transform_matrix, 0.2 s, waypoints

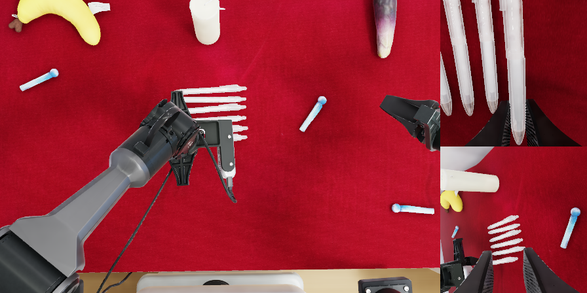R 344 -268 222, 51 64 -58, -14 -60 -79, 21. L 306 63 49, -2 2 -100, -100 -5 2, 10. Camera 257 -10 853, 5 0 -100, -2 -100 -1
right matrix: 0.848 -0.144 0.509 0.344 -0.484 -0.601 0.636 -0.268 0.214 -0.786 -0.579 0.222; gripper: 0.021
left matrix: 0.051 -0.998 -0.023 0.306 -0.999 -0.051 0.015 0.063 -0.016 0.023 -1.000 0.049; gripper: 0.010

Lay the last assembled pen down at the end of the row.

right matrix: 0.853 -0.139 0.503 0.344 -0.475 -0.606 0.638 -0.268 0.216 -0.784 -0.583 0.222; gripper: 0.023
left matrix: 0.043 -0.999 -0.019 0.305 -0.999 -0.043 0.013 0.060 -0.014 0.018 -1.000 0.046; gripper: 0.000
